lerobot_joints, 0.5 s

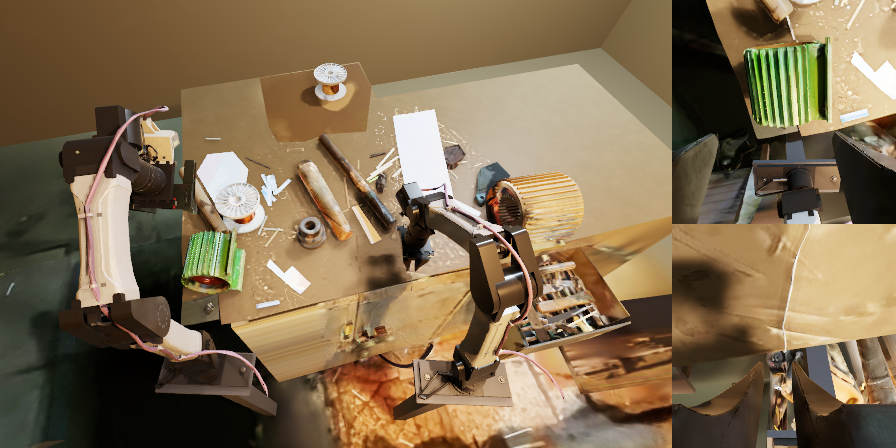R joints 20 105 71 -53 1 16, 283 -201 193, 5 0 -100, 7 -100 0, 21. L joints 12 86 111 -88 6 10, 275 358 455, 45 0 -89, 1 -100 1, 87. Camera -149 -11 1064, 54 2 -84, 4 -100 0
{"right_j1.pos": 19.7, "right_j2.pos": 105.0, "right_j3.pos": 71.1, "right_j4.pos": -53.3, "right_j5.pos": 1.2, "right_j6.pos": 16.0, "right_grip.pos": 24, "left_j1.pos": 11.9, "left_j2.pos": 86.2, "left_j3.pos": 110.5, "left_j4.pos": -87.9, "left_j5.pos": 5.6, "left_j6.pos": 10.1, "left_grip.pos": 100}

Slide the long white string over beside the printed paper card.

{"right_j1.pos": 18.9, "right_j2.pos": 106.9, "right_j3.pos": 69.2, "right_j4.pos": -48.9, "right_j5.pos": 1.3, "right_j6.pos": 11.7, "right_grip.pos": 23, "left_j1.pos": 11.9, "left_j2.pos": 86.2, "left_j3.pos": 110.5, "left_j4.pos": -87.9, "left_j5.pos": 5.6, "left_j6.pos": 10.1, "left_grip.pos": 100}
